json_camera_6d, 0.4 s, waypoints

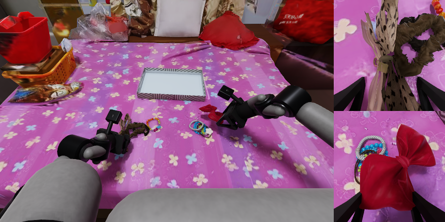R 213 32 636, -49 33 81, 56 -59 58, 54. L -181 110 646, 18 6 98, 96 21 -19, 66. Base. Camera 556, -1 -69 -72
{"right": {"position": [0.213, 0.032, 0.636], "rotation": [-0.670, -0.734, -0.105, 0.557, -0.592, 0.582], "gripper": 0.054}, "left": {"position": [-0.181, 0.110, 0.646], "rotation": [0.214, -0.977, 0.021, 0.960, 0.207, -0.189], "gripper": 0.066}, "base": [0.000, 0.000, 0.000]}

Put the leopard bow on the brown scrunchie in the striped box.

{"right": {"position": [0.213, 0.032, 0.636], "rotation": [-0.670, -0.735, -0.103, 0.555, -0.589, 0.587], "gripper": 0.049}, "left": {"position": [-0.182, 0.111, 0.646], "rotation": [0.205, -0.978, 0.023, 0.962, 0.197, -0.187], "gripper": 0.052}, "base": [0.000, 0.000, 0.000]}
